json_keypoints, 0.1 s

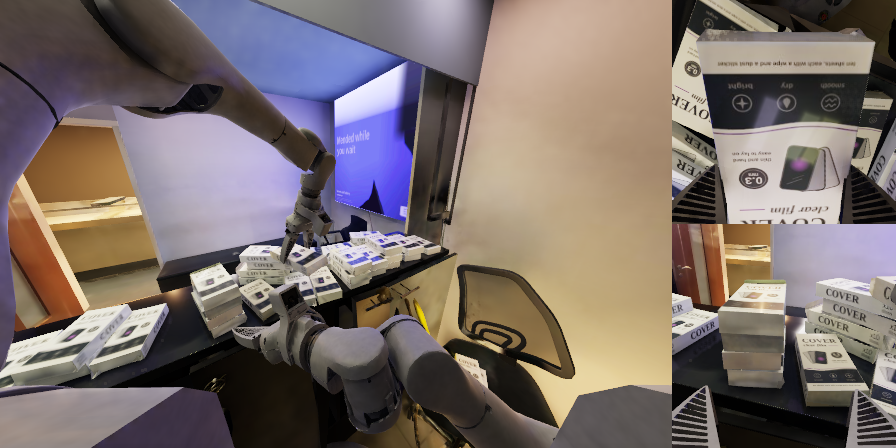R 140 216 114, 64 67 -37, 73 -69 0, 113. L 368 173 174, 23 30 -93, -79 61 0, 99. Base. Camera -237 24 481, 95 1 -31, 0 -100 -1
{"right": {"points": [63.5, 135.4, 158.7, 91.6, 261.9, 113.7, 188.5, 170.6, 114.3]}, "left": {"points": [341.2, 137.3, 285.3, 321.3, 209.7, 174.3, 415.4, 136.6, 173.8]}, "base": [0.0, 0.0, 0.000]}

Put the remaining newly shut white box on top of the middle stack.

{"right": {"points": [63.3, 135.5, 158.8, 91.1, 262.3, 113.7, 188.5, 170.3, 114.2]}, "left": {"points": [327.5, 182.7, 286.8, 310.0, 255.5, 176.3, 400.3, 181.0, 175.0]}, "base": [-0.3, 0.1, 0.000]}
